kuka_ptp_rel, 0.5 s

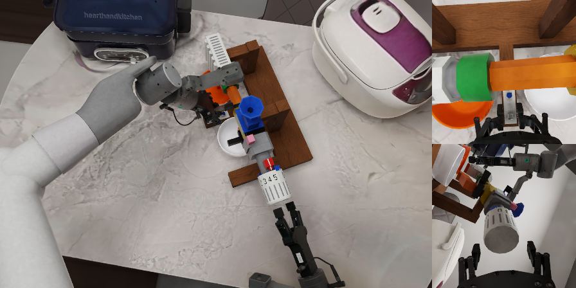R joints 33 73 -110 -132 -88 68 -9, 294 -107 180, 87 49 12, -37 46 81, 69. L joints -84 33 98 -73 -61 42 -31, 551 91 83, 24 -44 -86, -87 -48 0, 20. Camera 178 29 949, 30 5 -95, 16 -99 0

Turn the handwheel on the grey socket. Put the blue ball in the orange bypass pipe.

R: PTP_REL {A1 2.03, A2 -1.77, A3 1.14, A4 -0.65, A5 -1.82, A6 -1.37, A7 6.92}
R: GRIP(70.2)
L: PTP_REL {A1 1.37, A2 -1.80, A3 0.07, A4 1.88, A5 0.15, A6 -0.90, A7 0.68}
L: GRIP(20.6)
